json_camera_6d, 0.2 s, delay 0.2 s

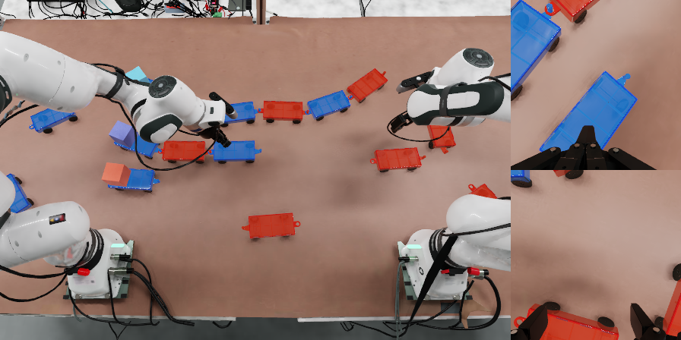R 508 -148 1040, -2 31 95, 93 -34 13, 89. L -96 -92 1043, 37 31 87, 62 62 -49, 0. Camera 1041, -1 -34 -94
{"right": {"position": [0.508, -0.148, 1.040], "rotation": [-0.366, -0.888, 0.280, 0.931, -0.343, 0.126], "gripper": 0.089}, "left": {"position": [-0.096, -0.092, 1.043], "rotation": [0.691, -0.722, -0.036, 0.619, 0.616, -0.487], "gripper": 0.000}}

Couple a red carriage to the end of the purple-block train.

{"right": {"position": [0.575, -0.152, 1.035], "rotation": [-0.257, -0.916, 0.310, 0.967, -0.244, 0.080], "gripper": 0.089}, "left": {"position": [-0.098, -0.092, 1.043], "rotation": [0.698, -0.715, -0.032, 0.617, 0.625, -0.478], "gripper": 0.000}}
